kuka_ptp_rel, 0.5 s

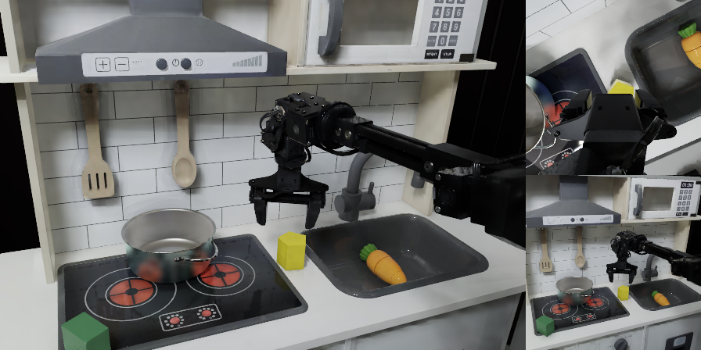R joints 6 13 -11 -9 76 37, 384 15 73, 23 -13 -96, -49 -87 0, 51. Camera -99 289 356, 83 -41 -38, -42 -90 4

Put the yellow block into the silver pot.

PTP_REL {A1 -0.79, A2 -0.49, A3 2.49, A4 0.08, A5 -2.13, A6 -0.42}
GRIP(51.7)
